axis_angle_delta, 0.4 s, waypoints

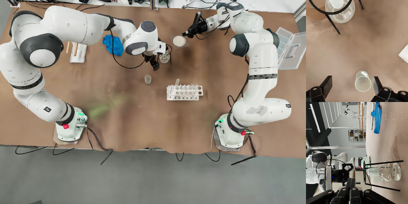R 583 -209 156, -48 88 0, -1 0 -100, 3. L 338 12 141, 3 -4 -100, -75 -66 1, 75. Camera -227 -6 1080, 32 0 -95, 4 -100 2

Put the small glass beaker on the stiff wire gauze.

right position: -1.8 3.3 -0.2; rotation: -0.24 -0.51 -0.83 0.2; gripper: 0.0
left position: -3.0 1.3 -1.9; rotation: -0.91 0.31 0.27 0.2; gripper: 7.5
